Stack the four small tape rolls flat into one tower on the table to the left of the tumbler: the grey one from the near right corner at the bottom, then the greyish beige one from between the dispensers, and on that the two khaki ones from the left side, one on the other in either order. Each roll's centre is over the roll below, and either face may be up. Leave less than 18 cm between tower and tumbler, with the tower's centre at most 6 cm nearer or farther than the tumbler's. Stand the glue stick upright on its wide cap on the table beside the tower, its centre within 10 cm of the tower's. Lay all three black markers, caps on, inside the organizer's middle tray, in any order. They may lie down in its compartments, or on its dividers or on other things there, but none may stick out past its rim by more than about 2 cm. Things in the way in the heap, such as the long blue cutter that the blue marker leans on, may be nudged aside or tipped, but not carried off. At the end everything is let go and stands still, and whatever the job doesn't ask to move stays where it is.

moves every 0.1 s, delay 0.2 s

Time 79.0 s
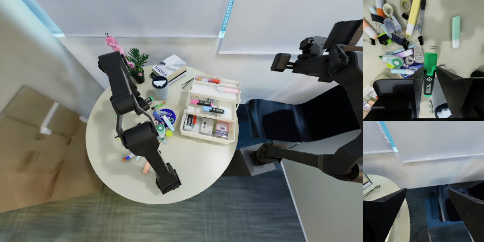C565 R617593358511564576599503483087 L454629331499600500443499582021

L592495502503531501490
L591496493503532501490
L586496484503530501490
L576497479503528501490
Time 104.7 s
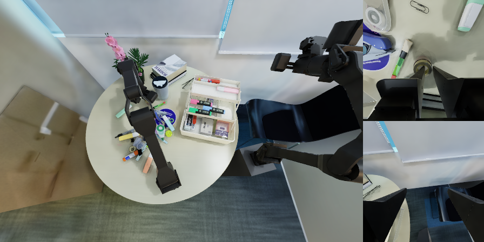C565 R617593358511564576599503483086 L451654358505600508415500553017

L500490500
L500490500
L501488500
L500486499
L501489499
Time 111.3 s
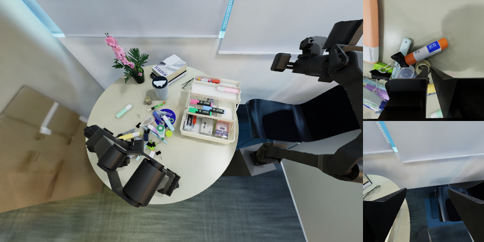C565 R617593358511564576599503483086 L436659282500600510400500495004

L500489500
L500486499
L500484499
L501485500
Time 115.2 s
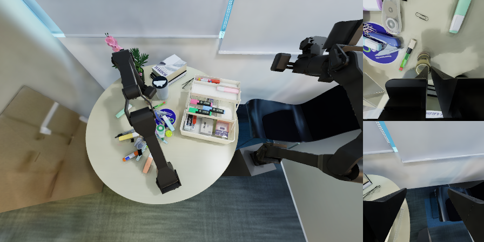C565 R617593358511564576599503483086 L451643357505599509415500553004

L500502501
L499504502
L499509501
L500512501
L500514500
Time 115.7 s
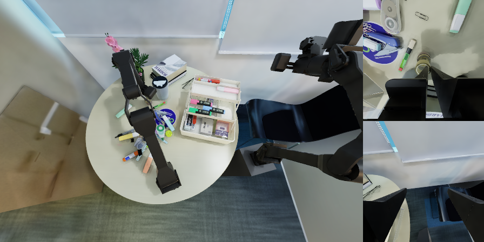C565 R617593358511564576599503483086 L451644357505600508415500553004

L499509500
L500505500
L500504500
L500504500
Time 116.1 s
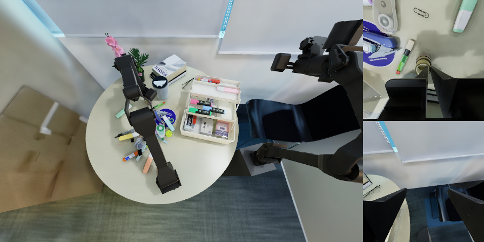C565 R617593358511564576599503483086 L451649357505600508415500553004

hold
L500500500500500500514
L500500499500500500509
L500501499500500500508
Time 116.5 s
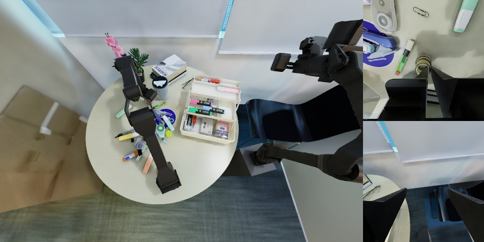C565 R617593358511564576599503483086 L451649357505599509415500553005

hold
hold
hold
hold
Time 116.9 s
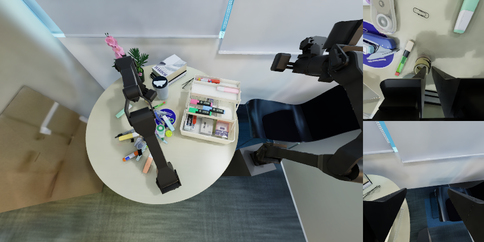C565 R617593358511564576599503483086 L451650357505600508415500553012

L500495500
L500492500
L500491500
L500490500
L501489498
L501487497
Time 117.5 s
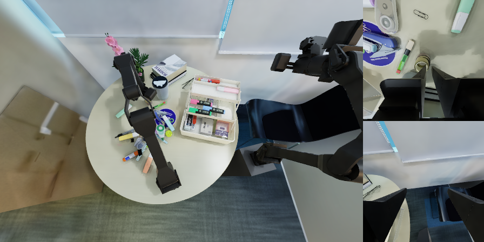C565 R617593358511564576599503483086 L451646357505600509415500553012

L501490497
L501489496500500500520
L502489495500500500520
L502493496499500500509
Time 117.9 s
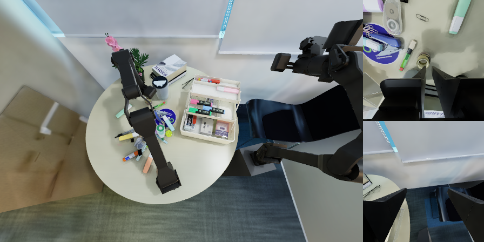C565 R617593358511564576599503483086 L451642356505600508415500553017

L500497499
hold
hold
hold
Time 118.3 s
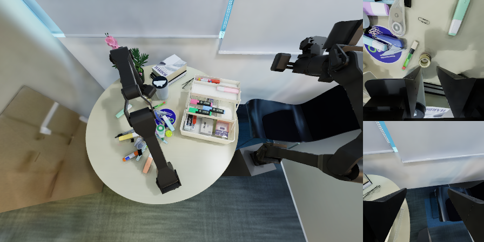C565 R617593358511564576599503483086 L452639355505600508415500553033

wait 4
L499500499
L493501493500502500500
L486502485499503499500
L478503477499505499500
L474504470498506498500
L472506463498507497500
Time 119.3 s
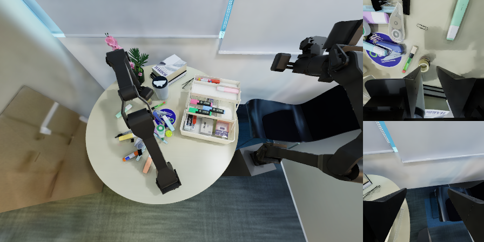C565 R617593358511564576599503483086 L448640351506600507416501555033

L472506456499508497500
L472506450499509496500
L475507445500510495500
L478508441501510495500
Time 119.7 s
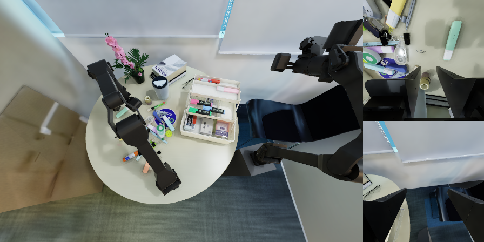C565 R617593358511564576599503483086 L436642336511599505422505563033

L484508438502510495500
L490510439503511495500
L496510439504510494500
L502510442505509495500
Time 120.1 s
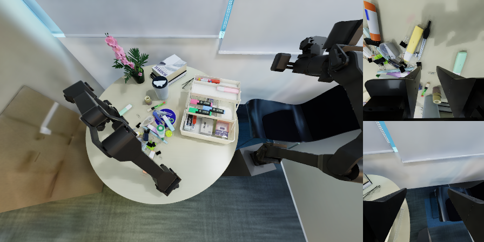C565 R617593358511564576599503483086 L428645312519598505432510573033

L507509446505509495500
L511509451506509496500
L512508457507507497500
L514508463506506497500
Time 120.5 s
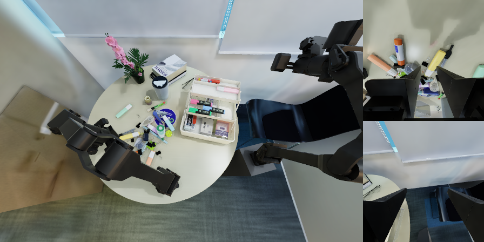C565 R617593358511564576599503483086 L428648289527596509443509582033

L514507471505505498500
L513506478505505499500
L511504484504503499500
L506502490503502499500
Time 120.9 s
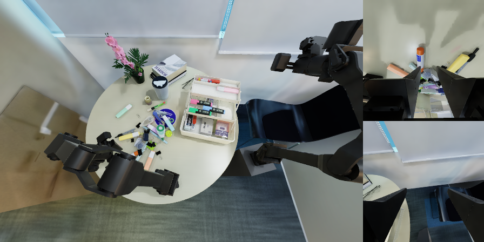C565 R617593358511564576599503483086 L433651275532594514450504586033

L503501496
hold
hold
hold
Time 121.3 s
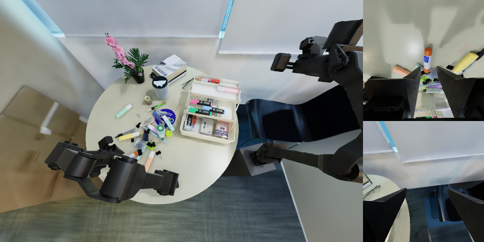C565 R617593358511564576599503483086 L435651272533593517452501588033

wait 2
L500506501
L501512501500502500500
L501511500
L499511500
L499513500
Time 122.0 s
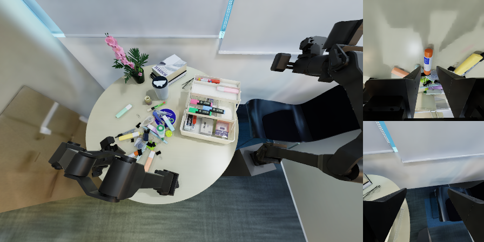C565 R617593358511564576599503483086 L436654272533593517453501588033

L500515500
L500512500
L500508500
L500506500
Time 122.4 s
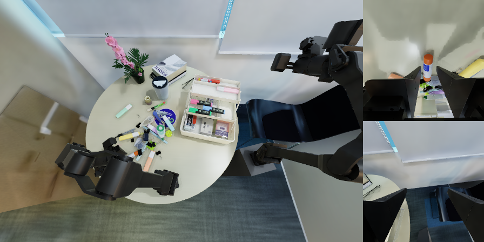C565 R617593358511564576599503483086 L435659272533593517453501588033

L500504500
hold
L500500499499500500479
L499499499499500501479
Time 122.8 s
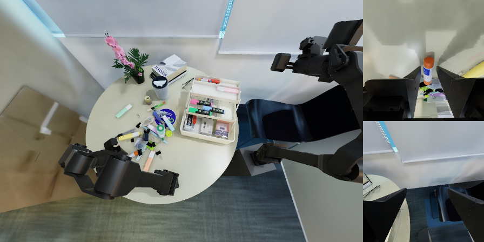C565 R617593358511564576599503483086 L435661272533593517453501589033

L500500500500500500492
L500500500500500500494
L500500500500500500494
L500500500500500500494
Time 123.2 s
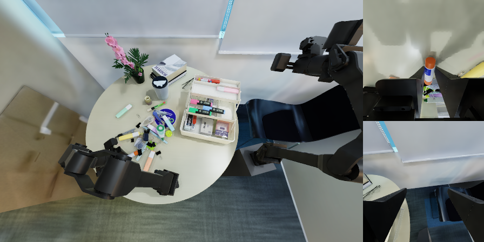C565 R617593358511564576599503483086 L435661272533593516454501589018

L500498500500500500504
L500496500
L499490500
L499487500
L500490500
L500490500
L501487500
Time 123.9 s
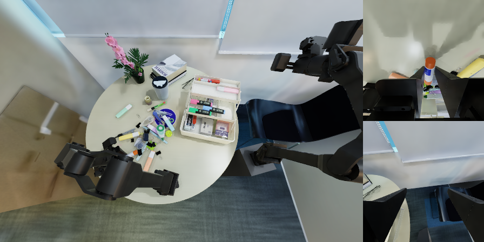C565 R617593358511564576599503483086 L436658272533593516454501589018

L500484500
L500485500
L500486500
L500492500
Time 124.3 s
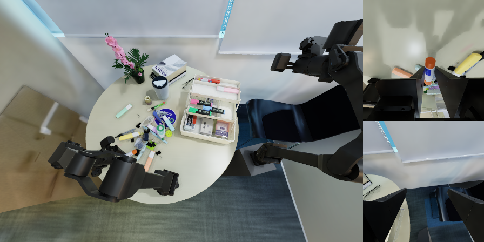C565 R617593358511564576599503483086 L436652272533593516454501589018

L500497500
hold
hold
hold
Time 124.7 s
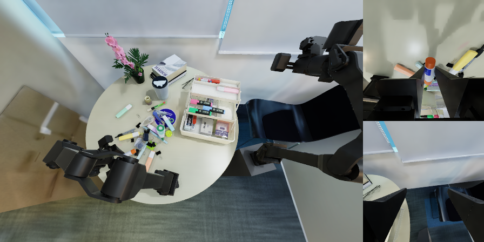C565 R617593358511564576599503483086 L436650272533593516454501589018

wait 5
L497500504501503503500
L489499512503510512500
L480496525507521523500
L473490537510530531500
L471481548511535537500
L474470555511536540500
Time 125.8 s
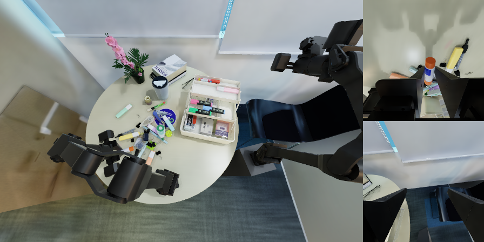C565 R617593358511564576599503483086 L431648279517597518473487595018

L480463556511534540500
L488460552510530536500
L494465541508523529500
L498476527505514518500
